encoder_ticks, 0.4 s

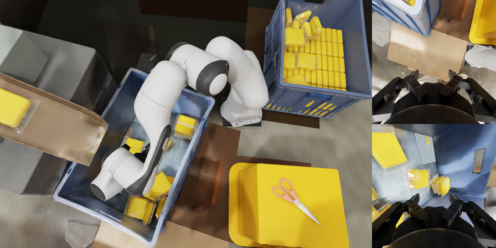R joints 10 36 34 -95 -23 75 46, 391 -128 174, -47 -59 -66, -41 -52 75, 85. L joints 0 -40 1 -153 1 112 46, 331 387 311, 0 0 -100, -100 1 0, 85. Camera 258 96 1152, 0 -33 -94, -100 0 0
2163,2455,2440,965,1791,2902,2570,85,2053,1590,2057,308,2054,3327,2573,85

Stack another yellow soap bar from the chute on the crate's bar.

2161,2457,2440,962,1792,2907,2571,85,2053,1590,2057,308,2054,3327,2573,85
